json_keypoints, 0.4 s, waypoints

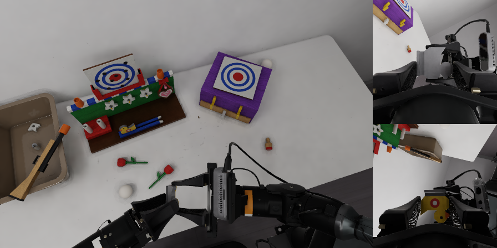R 185 -6 249, 36 91 -19, -91 29 -30, 49. L 178 21 253, 29 -94 -18, -39 -28 87, 56. Camera 130 -7 767, 37 -11 -92, -30 -96 0
{"right": {"points": [142.2, -115.5, 271.8, 216.7, -16.1, 259.1, 153.9, 4.2, 238.3]}, "left": {"points": [143.5, 133.7, 274.8, 162.8, 9.8, 286.7, 192.7, 31.4, 220.1]}}

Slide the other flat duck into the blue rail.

{"right": {"points": [141.0, -115.5, 271.8, 211.2, -14.7, 257.8, 156.6, 2.9, 239.6]}, "left": {"points": [143.8, 132.8, 276.6, 159.9, 6.4, 295.2, 196.4, 33.6, 213.6]}}
